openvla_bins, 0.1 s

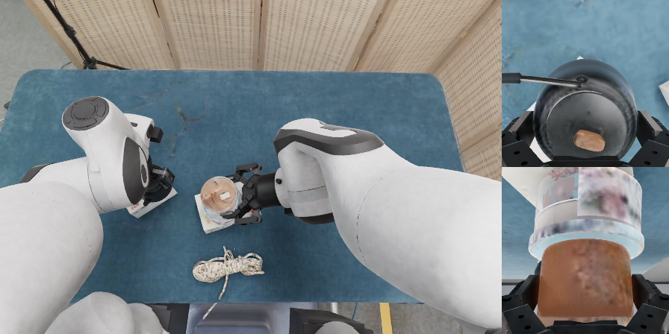R -61 74 737, -85 18 50, 0 94 -35, 75. L -254 33 765, -2 35 94, 98 21 -6, 81. Camera 850, 1 -35 -94

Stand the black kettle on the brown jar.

128 128 128 128 128 128 106 129 125 118 128 128 129 123
